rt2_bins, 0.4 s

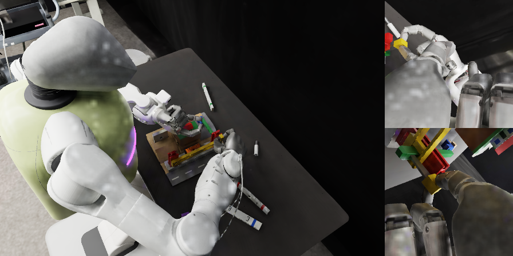R 489 -103 121, 7 76 -65, -100 6 -4, 11, tips -38 -83 195, -35 -100 194, -20 -74 103, 1 -77 96, 20 -84 87. L 401 -81 248, 90 -42 15, -44 -82 36, 33, tips -47 72 200, -44 113 200, -20 74 102, 0 76 96, 18 82 86. Camera 68 -598 1023, 30 52 -80, 86 -50 0

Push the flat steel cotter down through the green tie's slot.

0 128 128 123 128 128 128 255 128 128 128 128 128 128 128 128 128 128 128 128 128 128 128 128 128 128 128 128 128 160 128 128 128 128 128 128 128 128 128 128 128 128 128 128 128
